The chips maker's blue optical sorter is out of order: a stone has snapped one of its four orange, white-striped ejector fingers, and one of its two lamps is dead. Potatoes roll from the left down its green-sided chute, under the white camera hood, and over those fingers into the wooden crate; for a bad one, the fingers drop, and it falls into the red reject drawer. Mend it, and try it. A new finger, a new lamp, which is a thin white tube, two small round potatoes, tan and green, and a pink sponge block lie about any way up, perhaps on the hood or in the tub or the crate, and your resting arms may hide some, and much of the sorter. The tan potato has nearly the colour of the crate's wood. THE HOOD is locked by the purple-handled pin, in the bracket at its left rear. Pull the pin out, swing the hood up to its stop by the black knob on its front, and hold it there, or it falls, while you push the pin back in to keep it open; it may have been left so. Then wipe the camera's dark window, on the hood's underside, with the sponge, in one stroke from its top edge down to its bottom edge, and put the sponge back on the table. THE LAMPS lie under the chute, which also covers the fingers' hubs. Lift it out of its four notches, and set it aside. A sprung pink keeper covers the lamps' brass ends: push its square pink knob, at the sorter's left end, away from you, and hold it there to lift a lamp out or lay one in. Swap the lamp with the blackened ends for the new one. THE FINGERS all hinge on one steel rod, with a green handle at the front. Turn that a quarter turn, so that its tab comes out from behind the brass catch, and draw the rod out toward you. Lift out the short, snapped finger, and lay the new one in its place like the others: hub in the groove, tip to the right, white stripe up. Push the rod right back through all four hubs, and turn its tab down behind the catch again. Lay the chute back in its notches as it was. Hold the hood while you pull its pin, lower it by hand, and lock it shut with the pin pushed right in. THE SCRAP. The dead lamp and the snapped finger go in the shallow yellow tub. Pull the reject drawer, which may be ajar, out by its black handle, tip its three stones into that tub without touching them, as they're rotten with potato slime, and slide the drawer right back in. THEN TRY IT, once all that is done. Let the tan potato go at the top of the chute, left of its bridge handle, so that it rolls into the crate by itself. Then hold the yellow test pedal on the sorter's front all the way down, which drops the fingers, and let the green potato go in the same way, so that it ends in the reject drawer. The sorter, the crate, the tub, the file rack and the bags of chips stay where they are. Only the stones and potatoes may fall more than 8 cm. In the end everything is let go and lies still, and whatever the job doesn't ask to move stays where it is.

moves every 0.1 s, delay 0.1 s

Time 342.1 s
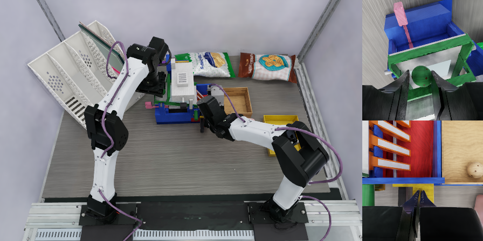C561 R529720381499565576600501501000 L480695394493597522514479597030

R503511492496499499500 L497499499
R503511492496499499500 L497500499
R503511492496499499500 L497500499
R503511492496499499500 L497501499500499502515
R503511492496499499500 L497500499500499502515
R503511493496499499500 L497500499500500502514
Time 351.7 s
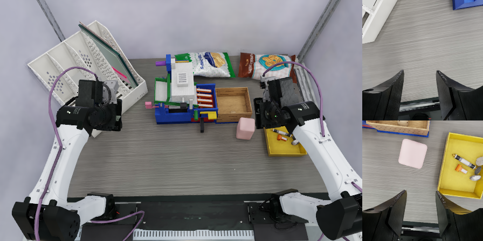C561 R571690357496584555599496512043 L441687355510583554599496488046

R510477489504496501506
R509476493506498501500
R505477497506498500500
R502479501507498500500
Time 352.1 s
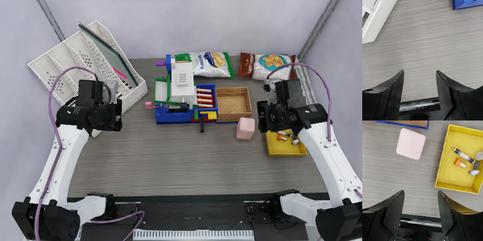C561 R573689353494585552599498516049 L441687355510583554599496488046

R501484504506499501500
R500488505506500501500
R500491506506501501500
R499494506505501501500
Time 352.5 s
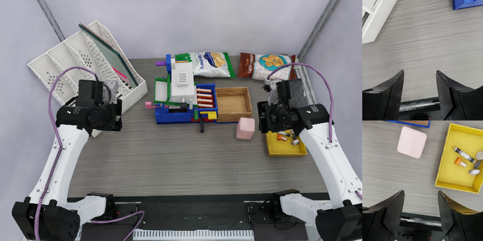C561 R573689353493585552599498517049 L441687355510583554599496488046

R499496507505502501500
R499499508504502502500
R499498508505502502500
R499495508505502502500
R499493508506502501500
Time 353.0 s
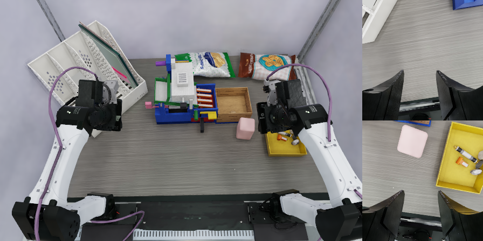C561 R573690352492586551599499517049 L441687355510583554599496488046

R499492508506502501500
R500492508506502501500
R501492508506503501500
R501492508506503501500
R500492508506502501500
R500492507506502501500
R501492507506502501500
R500492507506502501500
R501492507505502501500
R500492507506502501500
R500492507506502501500
R500492507506502501500
R500492507506502501500
R501492507506502501500
R500492507506502501500
R500491507506502501500
R500491507506502501500
R501491507506502501500
R501491507506502501500
R500491507506502501500
R500491507506502501500
R500491507506502501500
R500491507506502501500
R500491507506502501500
R500492507505502500500
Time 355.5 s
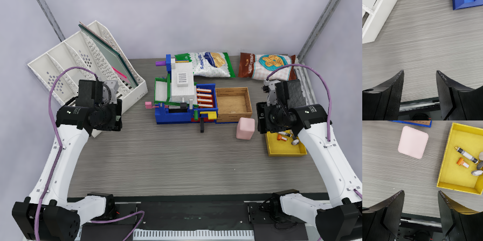C561 R573690353492585551599499517049 L441687355510583554599496488047

R501492506505502500500
R501492505505502500500
R502492505505502500500
R502492505505502500500
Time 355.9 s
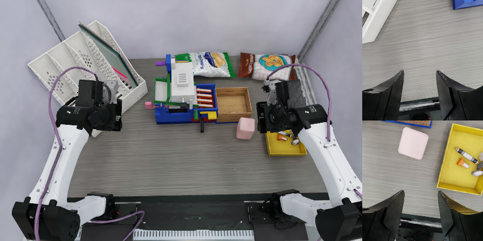C561 R573690353492585552599500516049 L441687355510583554599496488047

R502492505505502500500
R501492505505502500500
R501492505505502500500
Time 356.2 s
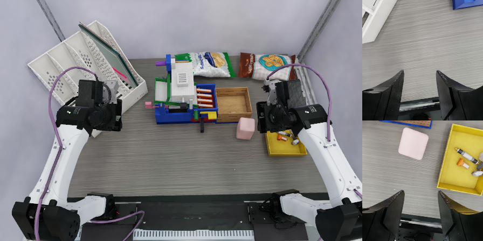C561 R573690353492585552599500516049 L441687355510583554599496488047

done
